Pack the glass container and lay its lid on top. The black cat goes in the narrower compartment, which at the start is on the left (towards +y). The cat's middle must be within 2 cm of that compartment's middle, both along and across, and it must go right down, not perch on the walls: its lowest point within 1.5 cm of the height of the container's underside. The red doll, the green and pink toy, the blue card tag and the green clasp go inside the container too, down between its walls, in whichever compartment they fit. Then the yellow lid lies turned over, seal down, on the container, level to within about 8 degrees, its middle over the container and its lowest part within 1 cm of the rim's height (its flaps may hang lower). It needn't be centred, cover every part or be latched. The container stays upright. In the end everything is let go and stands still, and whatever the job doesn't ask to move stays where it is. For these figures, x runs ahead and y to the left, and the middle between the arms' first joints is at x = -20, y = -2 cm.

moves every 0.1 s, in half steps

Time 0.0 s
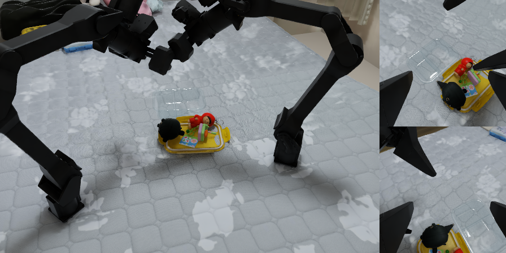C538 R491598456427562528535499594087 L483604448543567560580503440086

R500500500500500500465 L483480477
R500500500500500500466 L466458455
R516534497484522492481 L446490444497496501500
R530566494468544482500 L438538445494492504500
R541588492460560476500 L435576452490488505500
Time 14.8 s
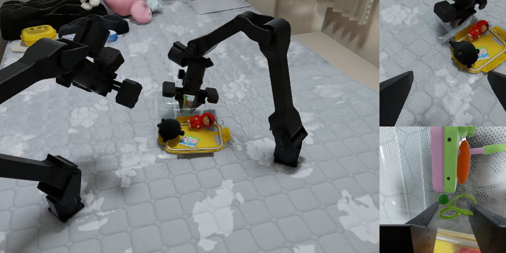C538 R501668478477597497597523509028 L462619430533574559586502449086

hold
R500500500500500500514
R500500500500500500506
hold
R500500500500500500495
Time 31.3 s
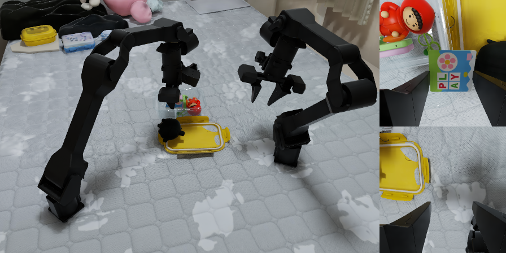C538 R557636447474596499596526505046 L490652471501600504494504400047

L454506594506470496500
L464504574504476495500
L483500539503488497500
L495498513
hold
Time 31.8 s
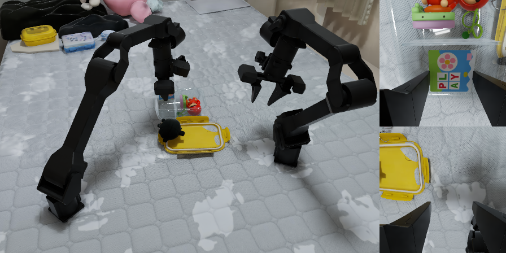C538 R557636447474596499596526505046 L484653483502600506508506401047

hold
L502496501
L502496501
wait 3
L497524503495498502500
L495548502490494505500
L497560501490496505500
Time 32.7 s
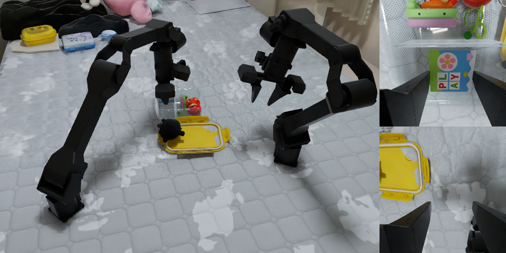C538 R557636447474596499596526505046 L483659483500600503510503401047

L500562500490498505500
L499548502494500504500
L502536501
L500518500
L500506500
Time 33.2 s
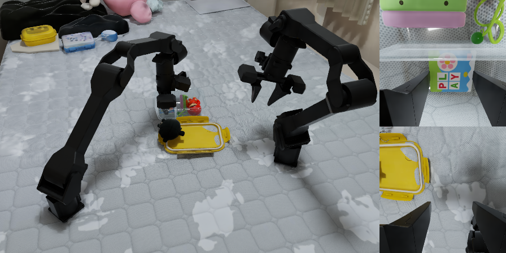C538 R557636447474596499596526505046 L483668483498600499510499401047

hold
hold
hold
L502498501498500499514
L500500500498500499514
L500500500500500500507
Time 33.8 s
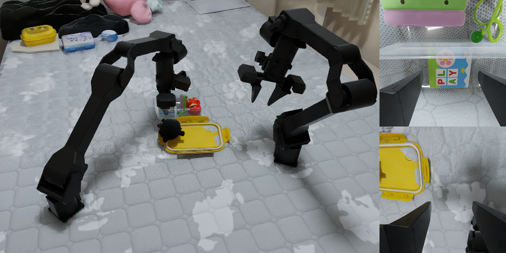C538 R557636447474596499596526505046 L483668483498600499510499401062

hold
hold
hold
hold
L498462499505500498500
